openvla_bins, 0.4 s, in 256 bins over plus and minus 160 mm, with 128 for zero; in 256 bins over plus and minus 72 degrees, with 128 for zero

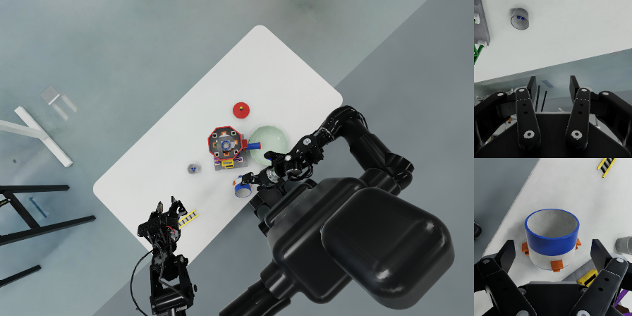R 55 128 1067, -56 39 73, -83 -31 -46, 86. L -257 163 890, -24 -51 83, -92 39 -3, 47. Camera 1173, -1 -10 -99

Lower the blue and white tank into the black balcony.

117 137 143 127 127 128 255 128 128 128 128 128 128 139
